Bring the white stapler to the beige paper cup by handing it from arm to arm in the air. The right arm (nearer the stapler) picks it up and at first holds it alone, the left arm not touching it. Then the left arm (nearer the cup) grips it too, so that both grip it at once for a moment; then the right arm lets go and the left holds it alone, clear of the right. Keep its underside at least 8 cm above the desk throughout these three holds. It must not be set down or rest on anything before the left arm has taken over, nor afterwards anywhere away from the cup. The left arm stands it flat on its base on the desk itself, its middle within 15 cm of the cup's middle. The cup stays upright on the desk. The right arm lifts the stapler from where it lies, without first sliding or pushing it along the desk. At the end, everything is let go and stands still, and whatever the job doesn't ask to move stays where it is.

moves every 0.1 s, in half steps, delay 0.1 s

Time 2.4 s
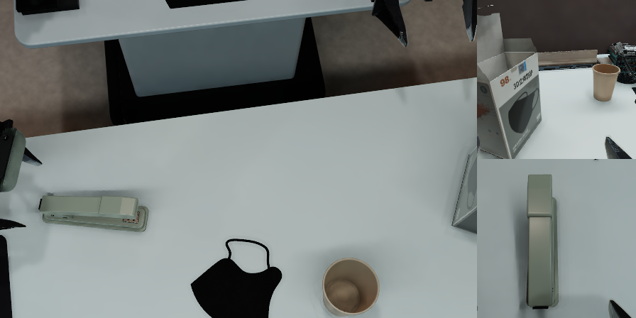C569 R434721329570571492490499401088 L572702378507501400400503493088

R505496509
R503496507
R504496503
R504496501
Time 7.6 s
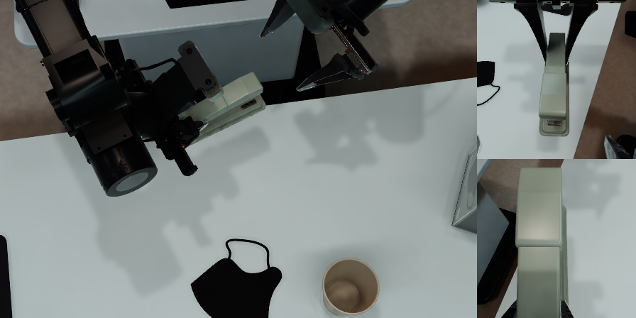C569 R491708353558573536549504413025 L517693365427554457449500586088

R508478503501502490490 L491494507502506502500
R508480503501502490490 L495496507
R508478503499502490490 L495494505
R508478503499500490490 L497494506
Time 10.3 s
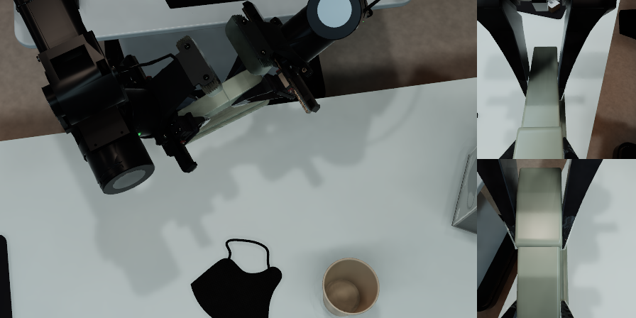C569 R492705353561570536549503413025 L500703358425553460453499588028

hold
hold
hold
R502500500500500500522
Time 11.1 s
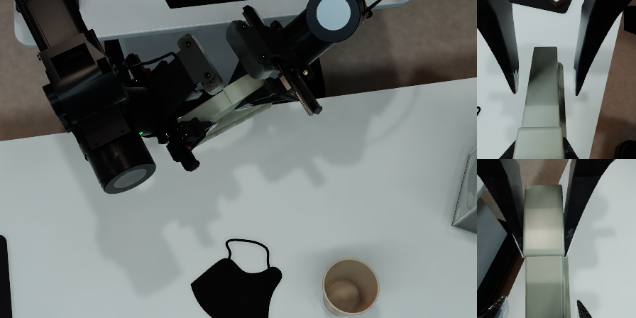C569 R493704353563569536549502413046 L501705357427555459451500587028

R492510499497500506500 L494488501
R494508499 L496488501
R483488493496500499518 L496490499
R472468486491500493518 L498492500
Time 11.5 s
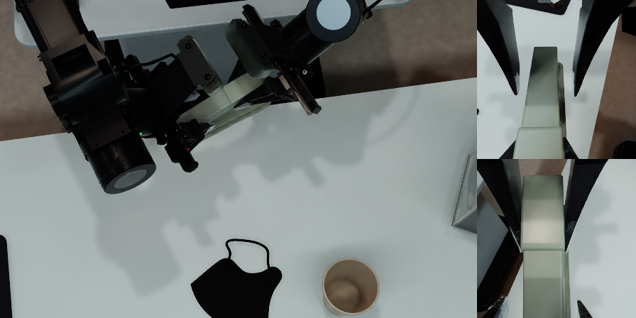C569 R493705353561570536549502413049 L501704357426554460452500588028

R445452478492510489535 L520494503500496500490
R427442475492520487526 L541498508500494500490
R418450478495532481515 L562504503502478500490
R420462482495536479500 L574512495504462499490
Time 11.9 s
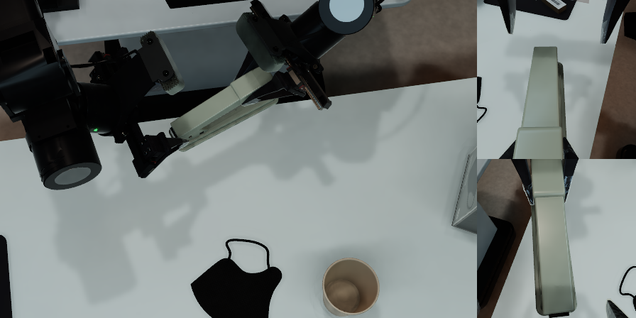C569 R481697349568569526540495408086 L505702358427552457449500586028

R436474484497534481500 L576510477502446498490
R450480484498528484500 L577506461500438498490
R467486491500520488500 L574508452502434498490
R477490494501514492500 L574508452502434498490
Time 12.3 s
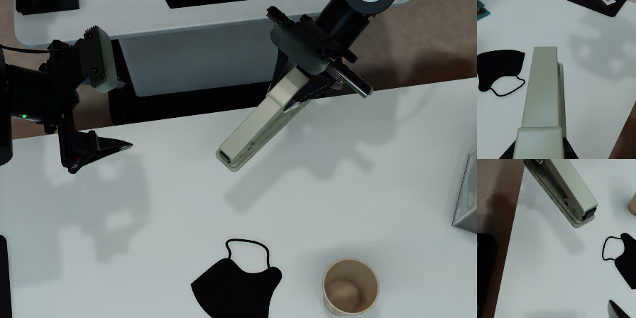C569 R468693346577563510520492402087 L518703354443553437426500567028

R490492497501506494500 L574508450502434498490
R500494498 L574508450500432498490
R504496501 L572510448500432498490
R504496501 L571510446500432500490
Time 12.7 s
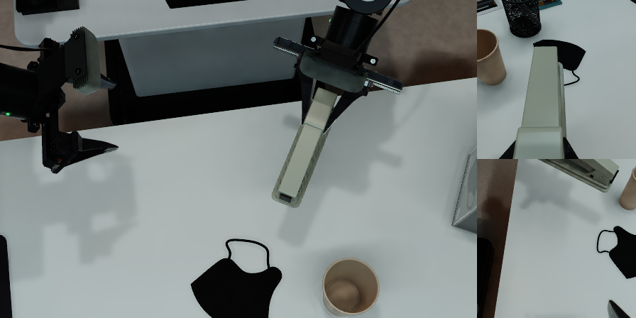C569 R465693345578562507515492401087 L529704346471555422406500535028

R504496501 L571508444498432500490
R504496501 L573510444498430498490
L575516442499430496490
L577522443499428496490
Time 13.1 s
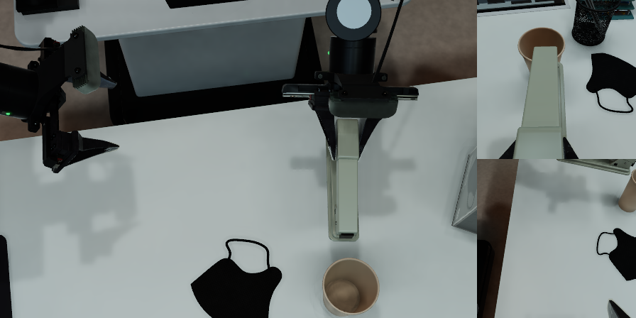C569 R466692346579561507515492401087 L540706335502555417400499497028

L589550434501446496490
L598570424501464494490
L582588435501480494490
L551606457503492494490
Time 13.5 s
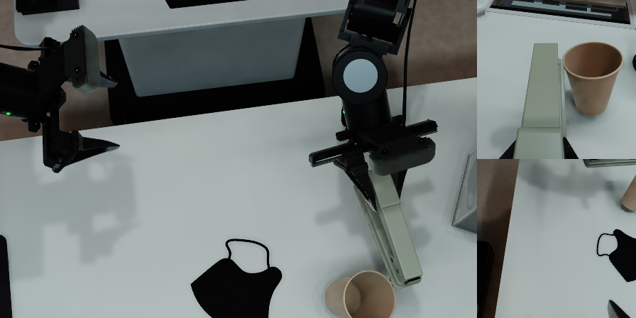C569 R466692346579560507515492401087 L554715321525554420405499469028

L521592479
L518572487499496496490
L517548494497494493490
L514538500499494494490
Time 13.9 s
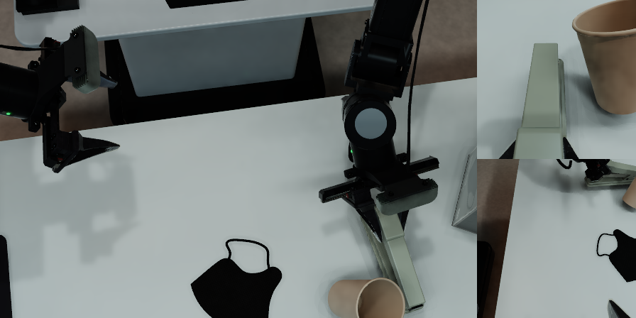C569 R466692346579560507515492401087 L557732317524556421405499470028

L514526504499494494490
L515518506501494494490
L515516508501494494490
L515516510503494492490
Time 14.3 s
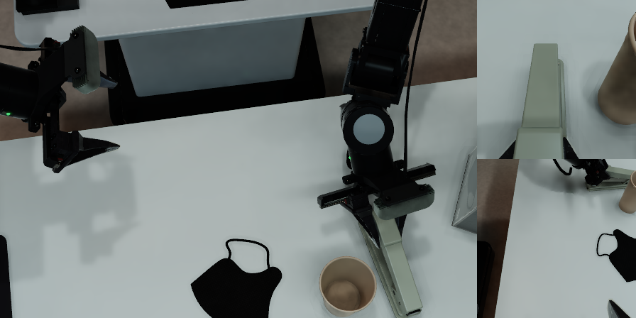C569 R466692346579560507515492401087 L557734316524554419405498470028

L515516510505494493490
L516518513507494493490
L516518513507494493490
L516518513507494493490
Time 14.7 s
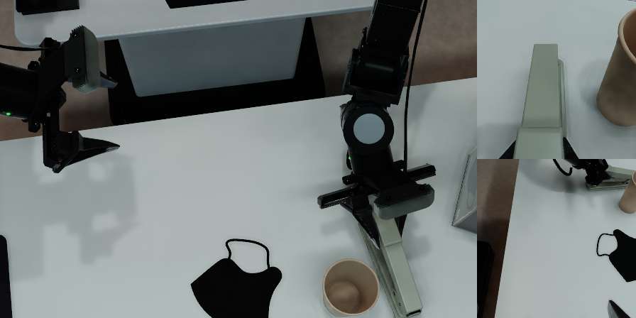C569 R466692346579560507515492401087 L557734315524553419405497470028

L514516512507494493490
L513516510507494495490
L509514509505496497490
L505512509
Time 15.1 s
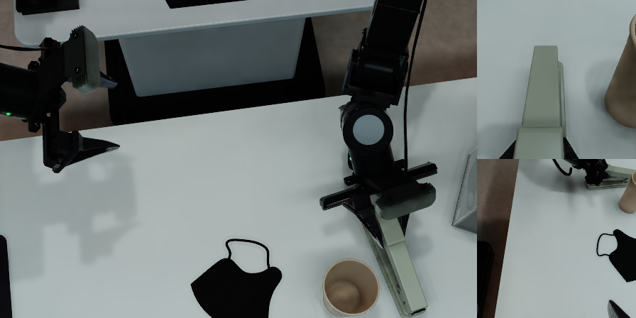C569 R466692346579560507515492401087 L558735316527553420405500468028

L503512507
L501510506
L501510506
L500504502502500500522
L498498500500500500522
